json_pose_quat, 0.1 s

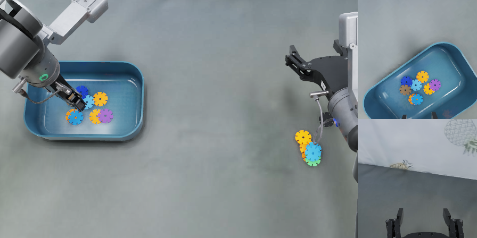R 469 -208 176, 82 14 -56, 16 -99 -1, 70. L 393 240 105, 0 0 -100, -54 -84 0, 45. Camera 147 -3 864, 27 4 -96, 4 -100 -3
{"right": {"position": [0.469, -0.208, 0.176], "rotation": [0.043, -0.880, -0.065, -0.469], "gripper": 0.070}, "left": {"position": [0.393, 0.240, 0.105], "rotation": [0.002, 0.959, -0.284, 0.000], "gripper": 0.045}}

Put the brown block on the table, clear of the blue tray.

{"left": {"position": [0.393, 0.240, 0.104], "rotation": [0.001, 0.959, -0.284, 0.000]}}
